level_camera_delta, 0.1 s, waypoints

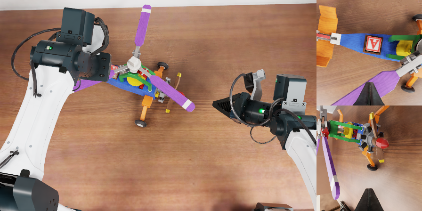R 153 731 282, -77 49 40, 54 84 1, 0. L -162 681 366, 6 91 41, 99 0 -16, 0. Camera 904, -1 93 36, 100 1 0

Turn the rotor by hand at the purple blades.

R500500500500500500500 L496484514501501499500
